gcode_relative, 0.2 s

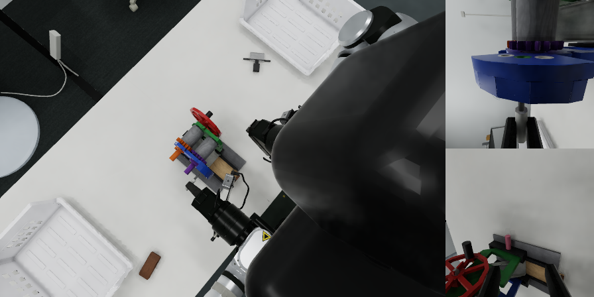R 220 -125 141, 50 1 -87, -87 -2 -50, 53. L 261 122 176, 98 0 -17, -17 0 -98, 11. Camera 170 86 932, 13 -14 -98, -75 -66 0

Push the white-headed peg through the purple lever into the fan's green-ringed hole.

T1 G91 G1 X0.0 Y0.0 Z0.0 A0.0 B0.0 C0.0 S52.3
T2 G91 G1 X0.1 Y-3.5 Z0.3 A0.0 B0.0 C0.0 S0.0
